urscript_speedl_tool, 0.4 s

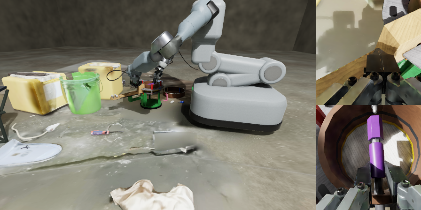R -37 401 1401, -43 84 -34, -59 3 81, 18. L -178 405 1295, -8 64 77, 99 -1 10, 0. Camera 603, 0 40 92, 100 0 0

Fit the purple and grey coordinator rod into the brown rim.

speedl(in_tool([-0.003, 0.000, 0.000, 0.00, -0.01, 0.00]), a=5) # right
rq_move(255) # right
speedl(in_tool([0.007, 0.016, 0.009, -0.03, -0.03, 0.00]), a=5) # left
rq_move(255) # left
